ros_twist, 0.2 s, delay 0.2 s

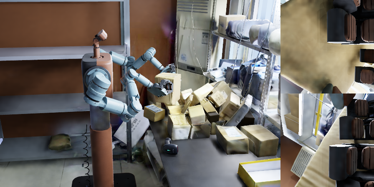R 486 -58 376, 56 51 65, -52 -40 75, 0, tips -72 -84 97, -68 -95 101, -40 -87 81, -14 -82 62, 5 -90 44. L 562 101 347, -15 -98 9, 42 -15 -90, 37, tips -75 80 104, -74 121 111, -56 143 112, -12 83 62, 8 92 53. Base. Head 0 50. Camera 46 -1875 966, 12 93 -34, 99 -13 0

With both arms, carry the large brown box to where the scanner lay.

right_twist: {linear: {x: 0.001, y: -0.020, z: 0.047}, angular: {x: 0.05, y: 0.05, z: 0.03}}
right_gripper: {position: 0.000}
right_thumb: {thumb_x: 0.000, thumb_y: 0.000, thumb_z: 0.000}
right_index: {index_x: 0.000, index_y: 0.000, index_z: 0.000}
right_middle: {middle_x: 0.000, middle_y: 0.000, middle_z: 0.000}
right_ring: {ring_x: 0.000, ring_y: 0.000, ring_z: 0.000}
right_little: {little_x: 0.000, little_y: 0.000, little_z: 0.000}
left_twist: {linear: {x: -0.010, y: -0.012, z: 0.061}, angular: {x: 0.05, y: 0.02, z: 0.05}}
left_gripper: {position: 0.037}
left_thumb: {thumb_x: 0.000, thumb_y: 0.000, thumb_z: 0.000}
left_index: {index_x: 0.000, index_y: 0.000, index_z: 0.000}
left_middle: {middle_x: 0.000, middle_y: 0.000, middle_z: 0.000}
left_ring: {ring_x: 0.000, ring_y: 0.000, ring_z: 0.000}
left_little: {little_x: 0.000, little_y: 0.000, little_z: 0.000}
cmd_vel: {linear: {x: 0.000, y: 0.000}, angular: {z: 0.00}}
head: {pan: 0.00, tilt: 0.00}
